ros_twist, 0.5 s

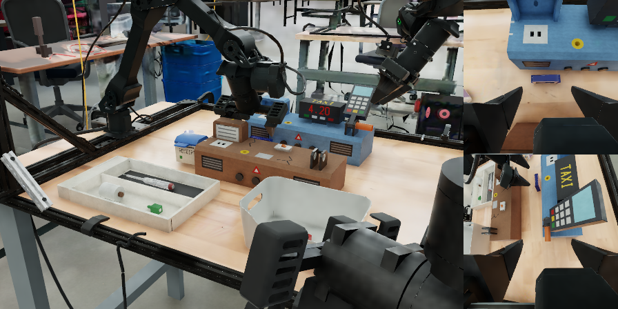R 162 -201 161, -20 50 -84, 96 -6 -27, 79. L 86 78 66, 50 -1 -86, -2 -100 0, 79. Camera -844 -372 426, 81 45 -38, 49 -87 -1

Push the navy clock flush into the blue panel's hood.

right_twist: {linear: {x: 0.000, y: 0.000, z: 0.000}, angular: {x: 0.00, y: 0.00, z: 0.00}}
right_gripper: {position: 0.080}
left_twist: {linear: {x: 0.005, y: 0.002, z: -0.007}, angular: {x: 0.00, y: 0.00, z: 0.02}}
left_gripper: {position: 0.079}
